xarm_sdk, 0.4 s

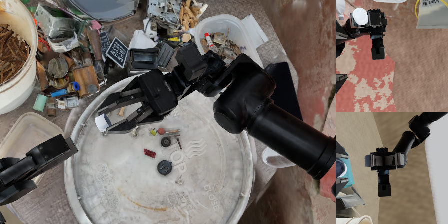R 344 5 207, -11 99 -3, 99 11 -5, 28. L 317 95 264, 16 -96 25, -5 25 97, 53. Camera 208 130 864, 16 -33 -93, -40 -88 24
right.set_servo_cartesian([344.5, 5.1, 206.8, -124.8, -86.7, 41.3])
right.set_gripper_position(227)
left.set_servo_cartesian([316.6, 94.7, 263.9, 75.5, -0.4, 9.4])
left.set_gripper_position(426)

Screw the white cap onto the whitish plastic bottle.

right.set_servo_cartesian([324.7, 2.3, 279.6, 1.2, -79.7, -81.1])
right.set_gripper_position(0)
left.set_servo_cartesian([310.2, 84.4, 254.0, 75.1, 0.2, 10.0])
left.set_gripper_position(435)
